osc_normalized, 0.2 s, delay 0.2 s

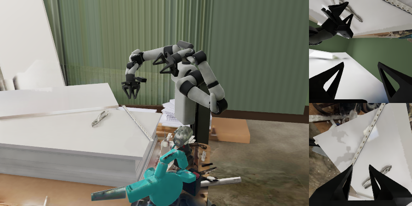R 399 136 327, 4 41 -91, 84 48 26, 43. L 277 245 519, 92 -3 -38, -10 94 -31, 89. Camera 826 1701 880, -32 -88 -34, -94 34 0

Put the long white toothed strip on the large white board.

[-0.004, 0.076, -0.035, -0.010, 0.066, -0.115, 0.05, 0.000, 0.000, 0.000, 0.000, 0.000, 0.000, -0.98]
